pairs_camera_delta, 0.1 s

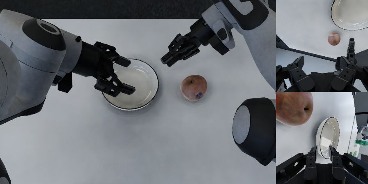R 96 -99 1049, -74 59 34, -52 -16 -84, 28. L -22 -39 859, 80 29 53, -14 -77 63, 85. Camera 962, 0 -47 -88

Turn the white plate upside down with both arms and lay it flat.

R: position x=-4 y=+4 z=+6 rotation rx=+0.2 ry=+0.1 rz=+0.1 grip=+1 | L: position x=+0 y=+0 z=+0 grip=+1
